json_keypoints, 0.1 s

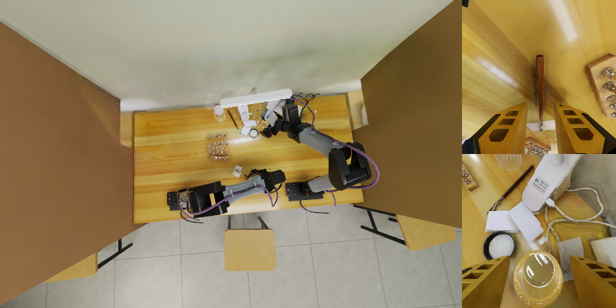R 355 -126 39, 38 57 -73, 83 -55 0, 73. L 71 -30 19, 7 11 -99, -80 60 1, 31. Camera 86 73 893, 14 -1 -99, -8 -100 0
{"right": {"points": [310.3, -194.0, 126.9, 316.6, -100.5, 38.7, 394.1, -151.8, 38.7]}, "left": {"points": [62.7, -43.4, 137.9, 50.6, -15.2, 19.2, 90.9, -45.7, 18.6]}}

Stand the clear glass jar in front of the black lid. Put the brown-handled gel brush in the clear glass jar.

{"right": {"points": [306.1, -196.4, 120.4, 313.1, -104.7, 30.6, 388.3, -157.7, 29.5]}, "left": {"points": [62.2, -42.1, 130.7, 50.7, -15.3, 11.7, 90.8, -44.9, 11.6]}}
